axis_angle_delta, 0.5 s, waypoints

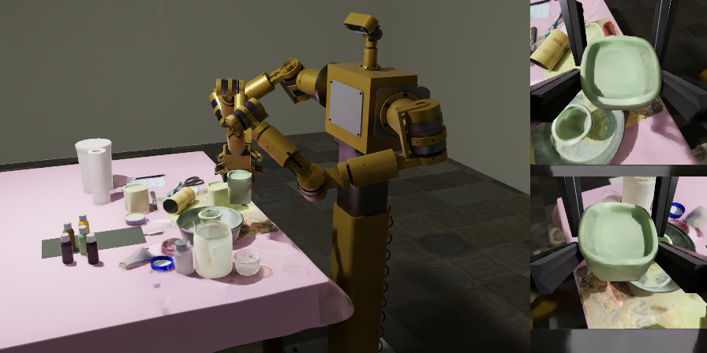R 393 -69 185, 23 66 -71, 94 -33 0, 85. L 398 -54 186, -24 -67 -71, -94 34 0, 86. Camera 927 1681 861, -32 -88 -34, -94 34 0

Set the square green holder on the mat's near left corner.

right position: 0.0 0.0 0.0; rotation: 0.40 0.88 -0.24 0.1; gripper: 9.1
left rotation: -0.49 0.00 -0.87 0.5; gripper: 4.5
